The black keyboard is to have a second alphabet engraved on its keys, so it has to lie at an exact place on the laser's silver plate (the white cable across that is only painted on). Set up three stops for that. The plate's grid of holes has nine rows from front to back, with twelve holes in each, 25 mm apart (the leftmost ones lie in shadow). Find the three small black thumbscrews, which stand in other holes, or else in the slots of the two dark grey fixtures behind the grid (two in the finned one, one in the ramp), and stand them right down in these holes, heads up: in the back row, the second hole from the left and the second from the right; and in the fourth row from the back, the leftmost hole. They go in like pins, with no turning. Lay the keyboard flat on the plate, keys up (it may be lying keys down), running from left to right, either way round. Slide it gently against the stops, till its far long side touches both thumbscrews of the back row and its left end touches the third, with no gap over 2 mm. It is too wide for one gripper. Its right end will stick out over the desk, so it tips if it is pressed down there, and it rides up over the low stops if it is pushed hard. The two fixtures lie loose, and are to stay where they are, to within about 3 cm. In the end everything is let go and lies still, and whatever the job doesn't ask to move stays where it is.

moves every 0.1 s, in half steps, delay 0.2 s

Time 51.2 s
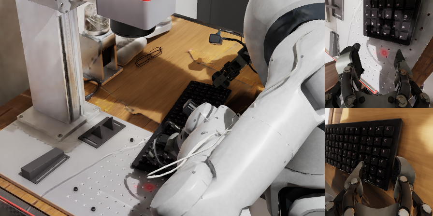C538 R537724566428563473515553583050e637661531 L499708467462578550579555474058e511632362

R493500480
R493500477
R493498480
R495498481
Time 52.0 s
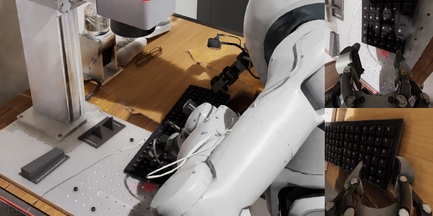C538 R536724560428563473515554583050e637661527 L499708467462578550579555474058e511632362

R497498494
R496498495
R496498495
R498498496
hold
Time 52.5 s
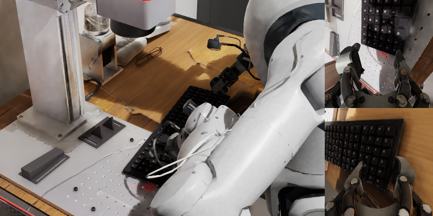C538 R536724560428563472515554583050e637661526 L499708467462578550579555474058e511632362

hold
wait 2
R493500484
R487500467
R486498457
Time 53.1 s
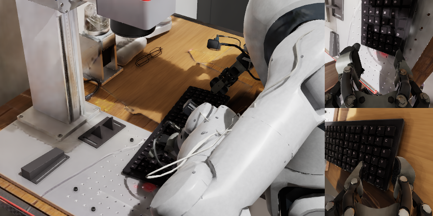C538 R535724558427563472515554583050e637661525 L499708467462578550579555474058e511632362

R486498457
R487496460
R486492461
R487492462
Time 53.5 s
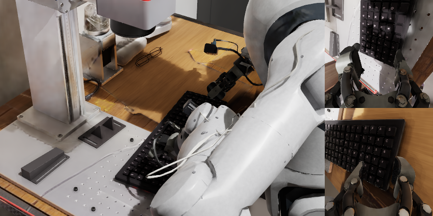C538 R532723550427563472515554583050e637661520 L499708467462578550579555474058e511632362

R487492462
R489496463
R490498466
R491500472
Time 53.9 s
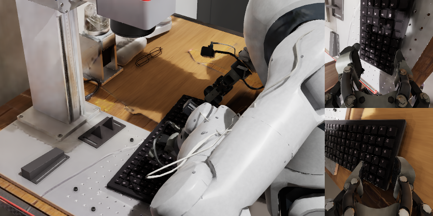C538 R529722543427563473515554583051e637661516 L499708467462578550579555474058e511632362

R497500482
R499502486
R498504487
R496502486
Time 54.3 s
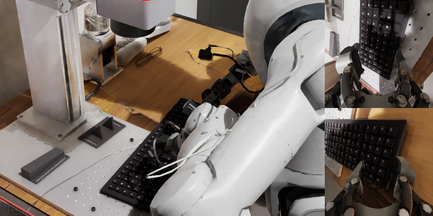C538 R528721540427562472515554583051e636661513 L499708467462578550579555474058e511632362

R496502486
R496502486
R498502487
R498502487
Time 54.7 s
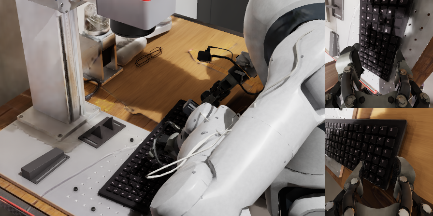C538 R527721537427563472515554583051e636660512 L499708467462578550579555474058e511632362

R501504491
R501504494
R504504498
R504504498
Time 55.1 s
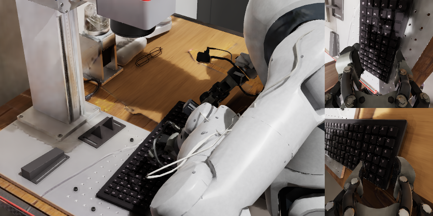C538 R526721536427562473515554583051e636660511 L499708467462578550579555474058e511632362

R504504498
R504504498
R503504499
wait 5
R503500502 L502506504
R504498505 L505510508
R503504506 L510518511
R505508508 L511522513
R498506499 L511524513
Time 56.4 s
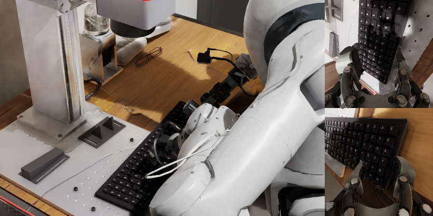C538 R527722535428563471515555582050e636660511 L500710469462578550579555474058e511634364

R493502491 L509522512
R492498482 L507520511
R491494472 L506520510
R493494468 L504518509
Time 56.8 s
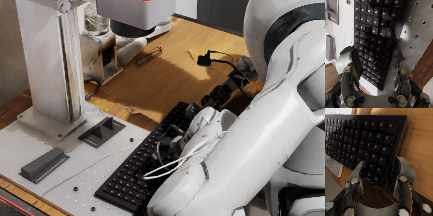C538 R527723533428563472515554583050e636660510 L501714471462578550579555474058e510637366

R494496471 L503518506
R495496481 L503512506
R494494483 L504512505
R495496485 L501512505
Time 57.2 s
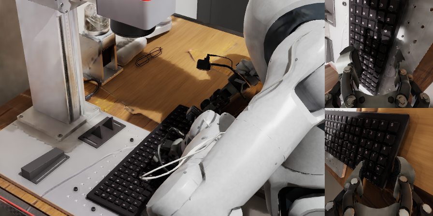C538 R526723529428563472515554583050e636659507 L502717472462578550579555474058e510639368

R495496485 L501512505
R496496491e508494507 L501508505
R494494490e508496510 L504508505
R494494490 L504510505
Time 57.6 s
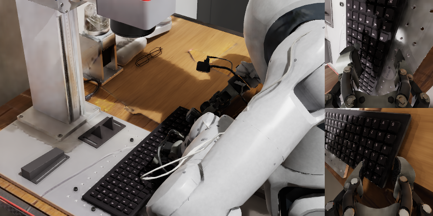C538 R526723527428563473516554583050e636658506 L502718473462578550579555474058e510640369

R494494490 L503512506
R495494492 L501508505
R494494494 L501504503
R494494494
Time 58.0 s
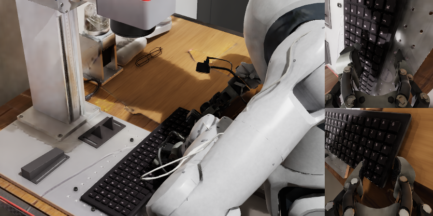C538 R526723526428564473516553583051e637658507 L502720474462578550579555474058e509641370

R494494494
R494494494
R494494494
R496494495
R496494495
R494494494
R501490510 L495500509
R507488523 L489500519
R498468543 L484498519
R491454555 L480496514
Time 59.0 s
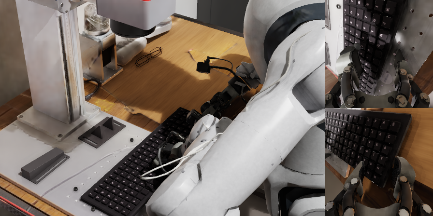C538 R526722527427562471515555582050e637658508 L502721475463578550579555473058e509642371

R485458545 L486496508
R484458544 L487496506
R483450548 L484494507
R479444555504500505500 L481492505
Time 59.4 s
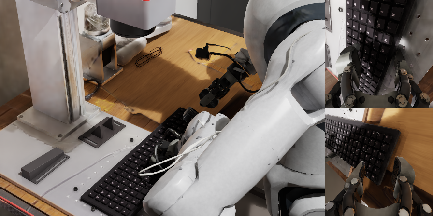C538 R525715534428563471515555582050e637660513 L500721477463579550579554473059e508642373

R488466537505500503500 L484492504
R490472533 L483492506
R489468531 L483492506
R487466534 L481492505
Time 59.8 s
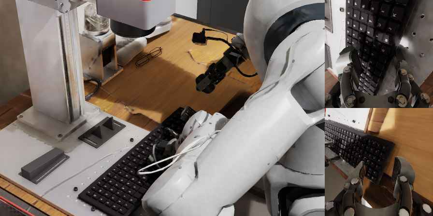C538 R523707541428563471515555582050e635662518 L499721477463579550580554473060e508642373

R489474526 L484492504
R493484517 L481492505
R497492510 L475492506
R499496506 L472492509
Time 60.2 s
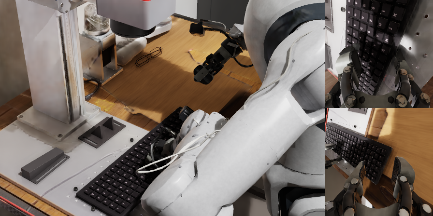C538 R521703545427563471514554583050e634664522 L498721478464579550580554473060e507642374

R499496506 L473492507
R499496506 L476492505
R499496506 L479492504
R498496503 L475490504
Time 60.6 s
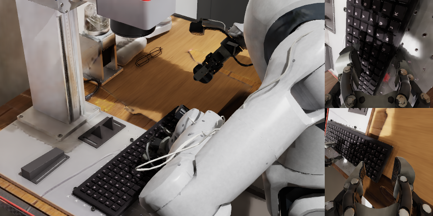C538 R521703545427563472515554583050e634664522 L495720479464579550580554473060e507641374

R499498502 L474490505
L472488504
L473488503
L476490502
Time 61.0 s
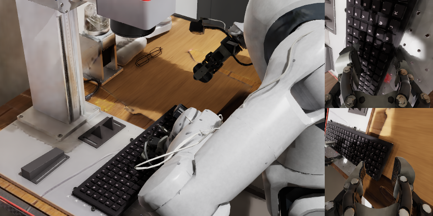C538 R521702546427563472515554583050e634664522 L494720479464579550580554472060e506641374

L479492500
L481492501
L481492501
L481492501
L479492500
L479492500
L481492501
L492492493
L505492487
L500468472
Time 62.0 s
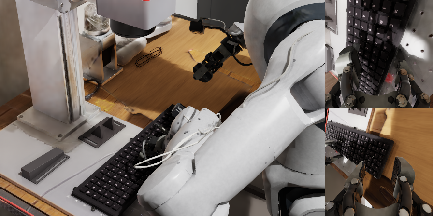C538 R521702546427563472515554583050e634664522 L493719479463578550579555473060e507639373

L495446462
L479424453
L474412450
L475420455
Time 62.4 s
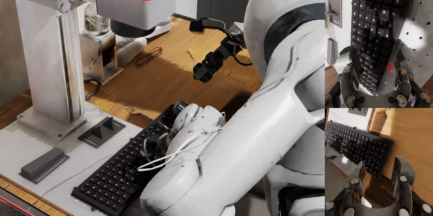C538 R521702546427563472515554583050e634664522 L493711472463578550579554473060e508634367

L477432464
L486462480
L491484495e511498490
L498496499e506506497
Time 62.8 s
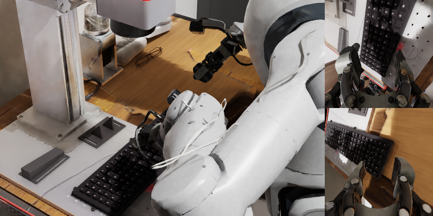C538 R521702546427563472515554583050e634664522 L490698465462578550579555474060e512626358

hold
hold
hold
hold
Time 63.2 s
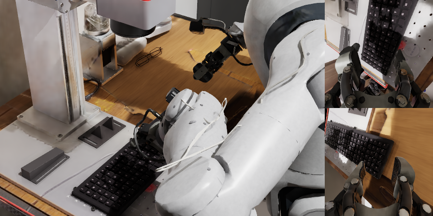C538 R521702546427563472515554583050e634664522 L490698465463578550579555474060e513626357

hold
hold
hold
hold
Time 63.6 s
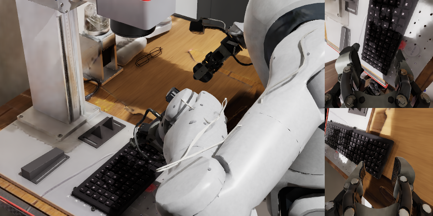C538 R521702546427563472515554583050e634664522 L489698465462578550579555474060e513626357

hold
hold
hold
hold
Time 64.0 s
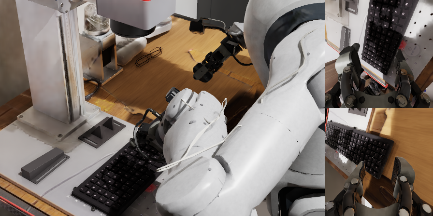C538 R521702546427563472515554583050e634664522 L489698465462578550579555474060e513626357

hold
hold
hold
hold
